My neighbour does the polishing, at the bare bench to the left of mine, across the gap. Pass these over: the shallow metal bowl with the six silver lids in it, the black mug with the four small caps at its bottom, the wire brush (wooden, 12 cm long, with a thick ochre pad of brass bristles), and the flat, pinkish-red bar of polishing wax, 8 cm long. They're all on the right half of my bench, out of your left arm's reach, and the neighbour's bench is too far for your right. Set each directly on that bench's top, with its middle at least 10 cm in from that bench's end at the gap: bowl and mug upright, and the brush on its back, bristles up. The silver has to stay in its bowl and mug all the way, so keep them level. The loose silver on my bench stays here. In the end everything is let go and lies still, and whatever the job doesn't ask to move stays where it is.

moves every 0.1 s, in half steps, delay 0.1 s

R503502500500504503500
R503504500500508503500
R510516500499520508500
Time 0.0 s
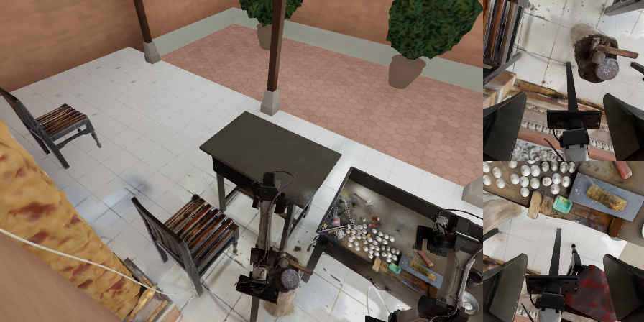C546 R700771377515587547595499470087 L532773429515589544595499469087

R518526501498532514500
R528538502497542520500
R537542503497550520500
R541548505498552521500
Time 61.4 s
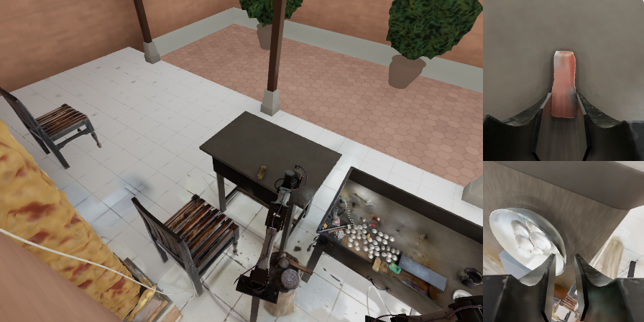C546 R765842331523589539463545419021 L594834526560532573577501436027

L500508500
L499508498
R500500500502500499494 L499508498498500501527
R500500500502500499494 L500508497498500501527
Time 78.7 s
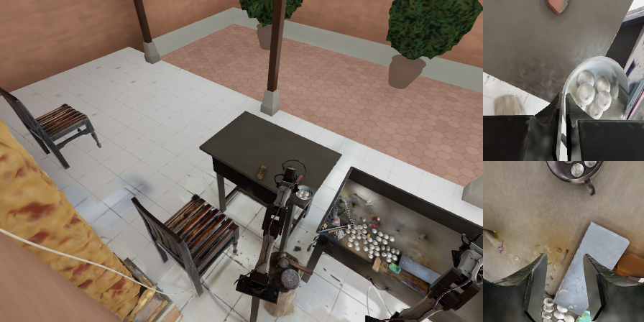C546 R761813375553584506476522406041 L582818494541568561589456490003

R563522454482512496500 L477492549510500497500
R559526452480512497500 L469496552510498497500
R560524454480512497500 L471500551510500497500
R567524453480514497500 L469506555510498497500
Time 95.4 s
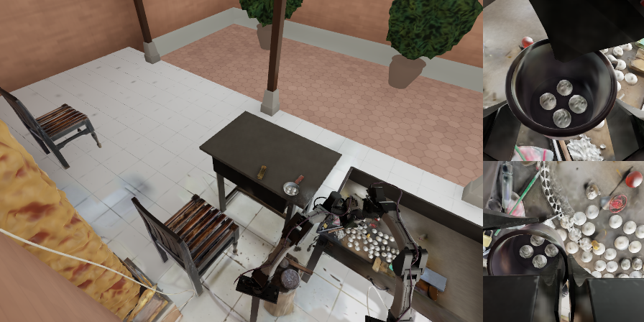C546 R667807442513583553597499477005 L660814441597521488488498401086

L504494502
hold
hold
hold
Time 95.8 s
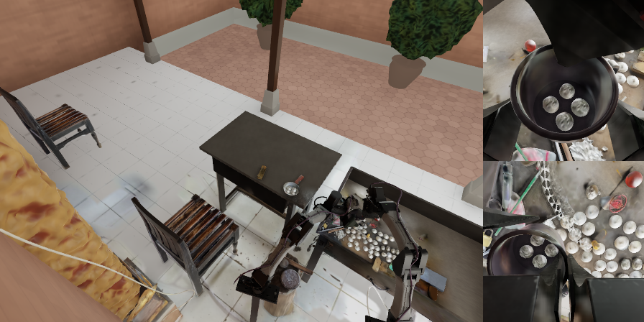C546 R667807442513583554597500477005 L660813441597521489489499401086

hold
hold
L499502498498502501460
L499502498498502501460
L499502498498502501460
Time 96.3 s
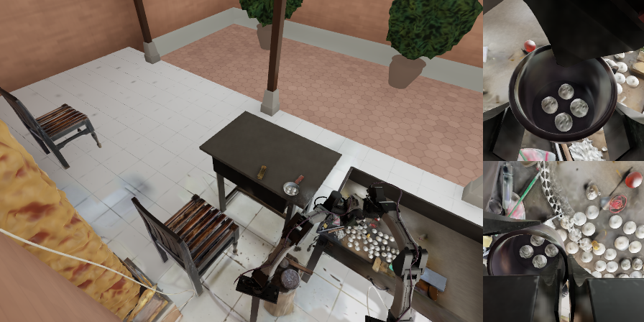C546 R667807442513583554597500477005 L660813441597521488488499401076

L498502501498500501460
L498502501498500501460
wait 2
R500502497499498498538
R500502497499498498538
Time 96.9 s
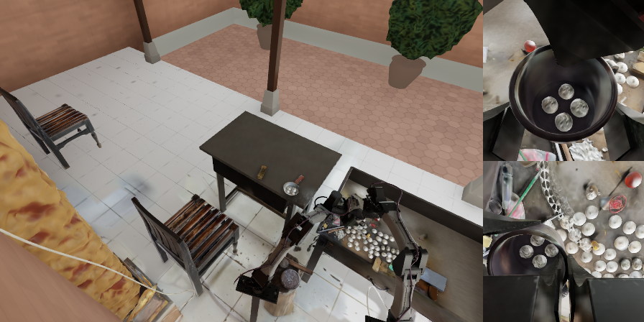C546 R667807442513583554597500476010 L660814441597521488488499401076

R500504497499498498528
R500508500 L501486502
R500510500 L502478503505500494490
R498510501 L502478503505500494490
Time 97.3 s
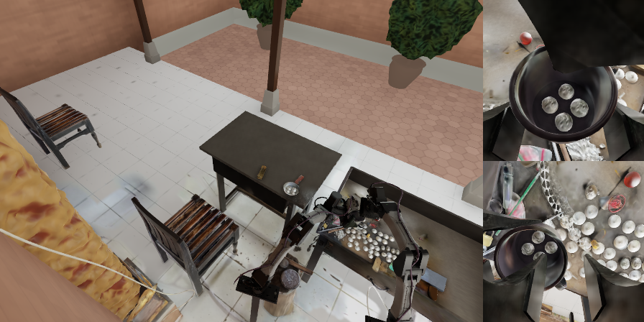C546 R667806441513583554597500476042 L660817441596523488488496401076

R500508500 L502478503505500494490
R500506500 L502478503505500494490
R500500500 L502478503505500494490
R499488498503500500500 L502480503504500495490
R498476494504498499500 L501482502
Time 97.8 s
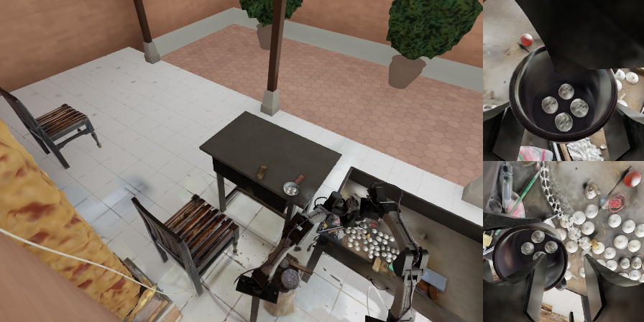C546 R667806441513583554597500476042 L660816441597523488488497401076

R497464490507498500500 L496480501
R495452486510498500500 L491476501503496498490
R495444484510498500500 L469460508503490498490
R494442482507498500500 L448444513503484498490
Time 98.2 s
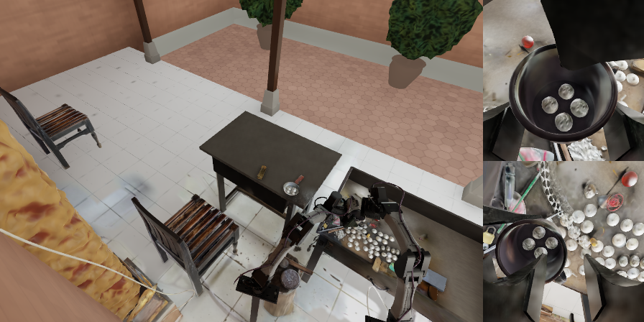C546 R667802440513582556597500476042 L660816441597522488489497401076

R491450481 L428432528503478498490
R491454477 L421422545505474494490
R490452480 L425432550506476495490
R489450478 L425452550503476498490
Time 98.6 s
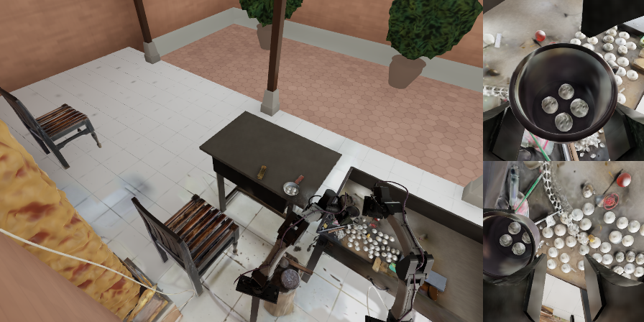C546 R667797438513581557597501477042 L650809445598522498498497400076

R489448478 L425470547502478499490
R491448477 L421478545500478500490
R491456481 L444480531500484500490
R494464485 L443474534502484499490
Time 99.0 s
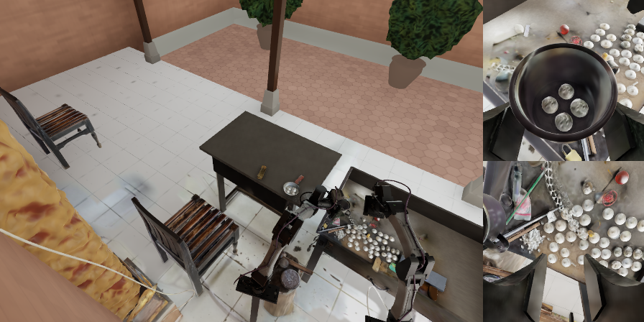C546 R666793436513581557597501477042 L639806453597522509509497400076

R493468488 L439474535503484498490
R495468489 L426476542503482498490
R494470492 L444476531503486498490
R494472495 L440476536504484499490
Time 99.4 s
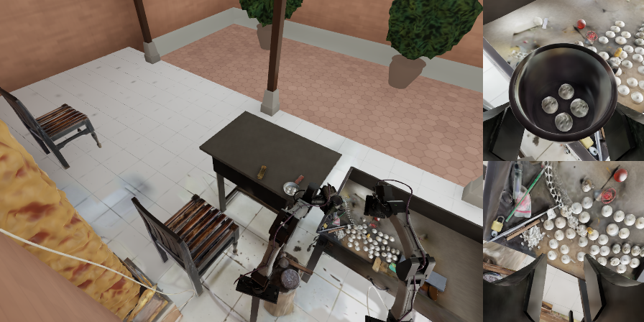C546 R666791435513581557597501477042 L630804460596521517517497402076

R494478495 L440480536504484499490
R494478495 L429482542503482500490
R494478495 L445484530502486499490
R494478495 L440484536504484499490
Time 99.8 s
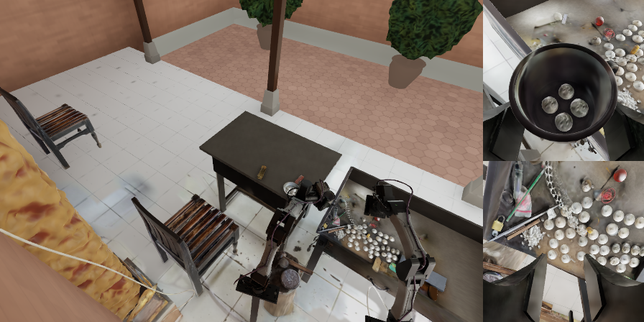C546 R666791435513581557597501477042 L621803467595521524525498403076

R495480496 L437488536504484499490
R499486498 L430488544504482499490
R503492498 L448484531504486499490
R503498498 L443484537504486499490
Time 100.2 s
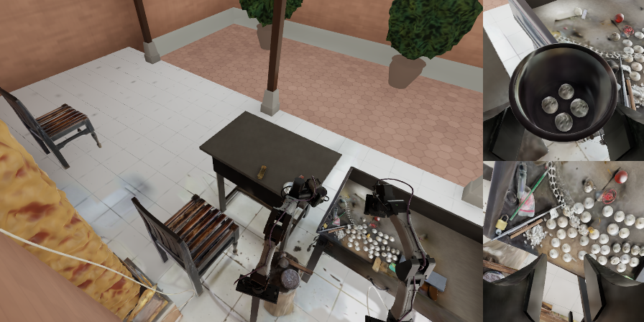C546 R665788435512581558598501478042 L612804475592521532533498406076

L441488538503484500490
L431490545503482500490
R503504500 L448490533504486499490
R503506500 L444494539504484499490
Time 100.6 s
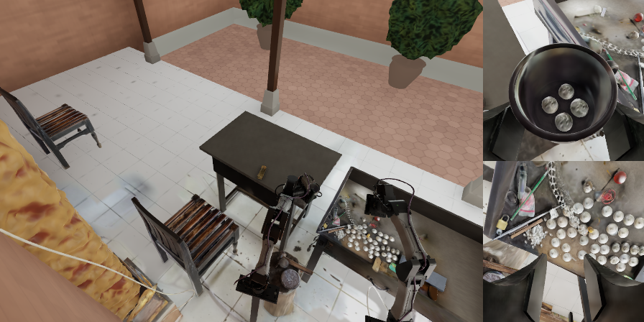C546 R665787434512580559598501478042 L603804481589521539541498409076

R501506502 L445498543503484500490
R501506502 L436506552502482499490
R501506502 L451506541500486500490
R501506502 L447512549500484500490
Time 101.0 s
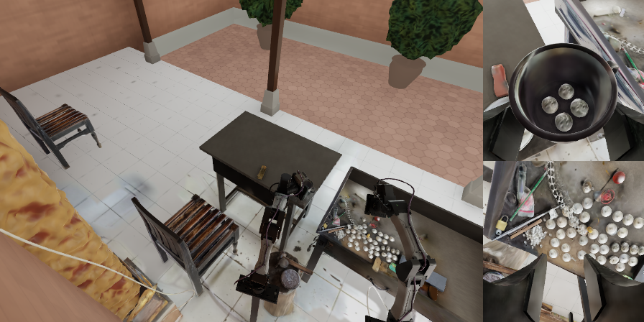C546 R665787434513580559597501478042 L594803488586520547548499412076

R500506500 L449520555500484500490
R500506500 L440528564500482500490
R501506502 L455534550498484501490
R501504502 L449540552497482502490
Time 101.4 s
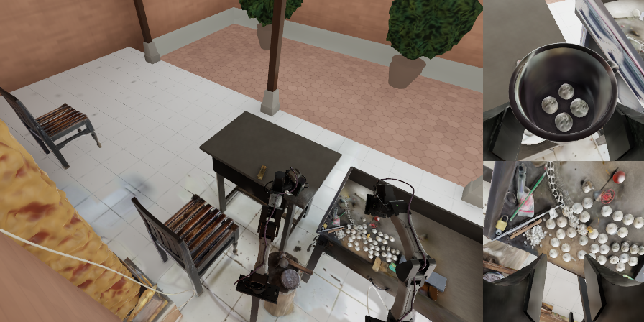C546 R665787434513580558597501478042 L585803495583518553554500416076

L450538557497482502490
L441540568498480501490
L455536553498484501490
L447542553497482500490
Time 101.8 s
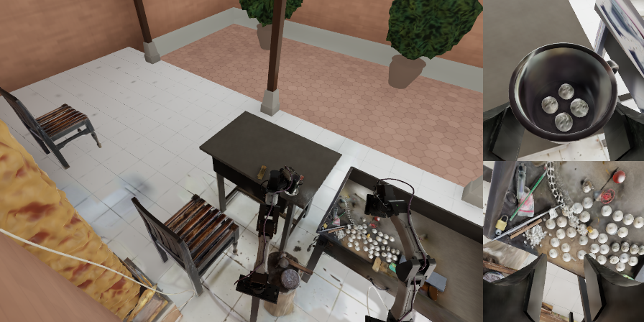C546 R665787434513580558597501478042 L578806502578518560561500421076

L449544555497482500490
L442546567498480501490
L456542552498484501490
L453550551498482501490
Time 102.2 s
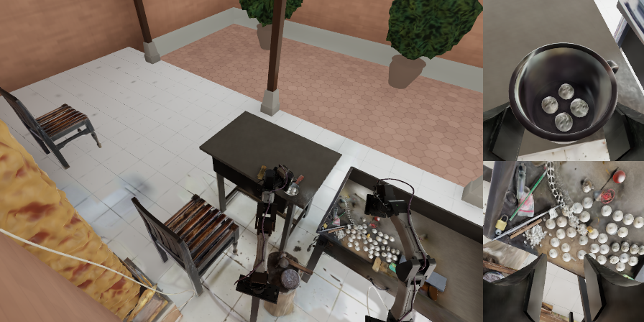C546 R665788434513580558597501478042 L570810510573518566567500426076

L456556555498482501490
L450560564500478500490
L450574564498476501490
L454576559498476501490
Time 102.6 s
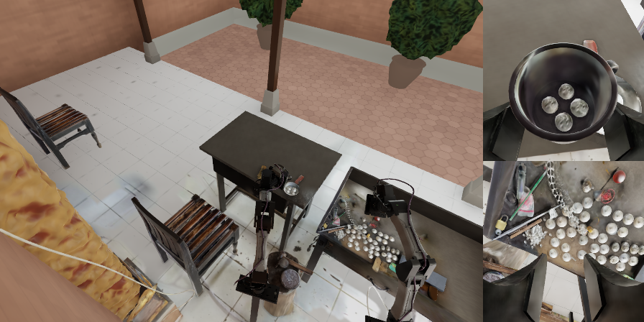C546 R665788434513580558597501478042 L564816517568518571572500431076

L463570552498478501490
L474556539500482500490
L481546531500486500490
L484540526503488500490
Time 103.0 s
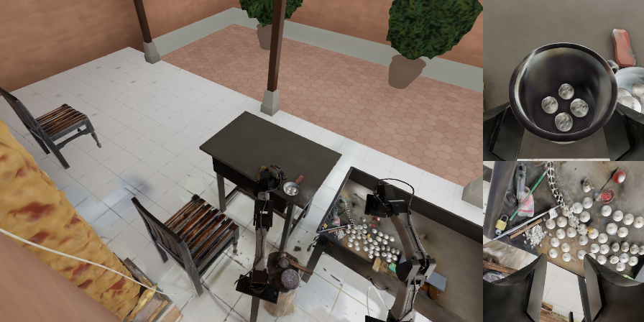C546 R665788434513580558597501478042 L559825524561520577579499438076

L486540525503490500490
L487542519500490500490
L487540517500492500490
L489538513498492501490
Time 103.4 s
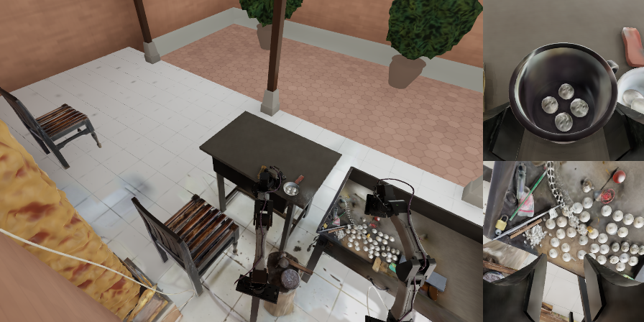C546 R665788434513580558597501478042 L558828526558519579580500441076

L491536511
L493536510
L494536509
L494536509
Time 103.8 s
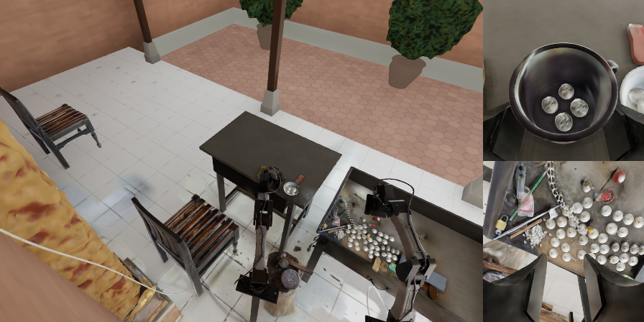C546 R665788434513580558597501478042 L558830526557519580581500442076

L496530508
L496526508
L496524508
L496524508
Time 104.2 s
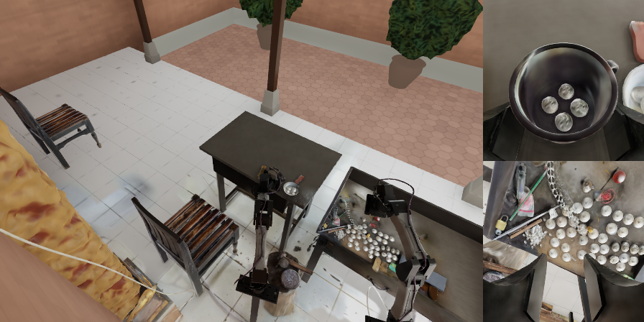C546 R665788434513580558597501478042 L558831526557519580581500442076

L495524506
L495524504
L497516502
L498514501
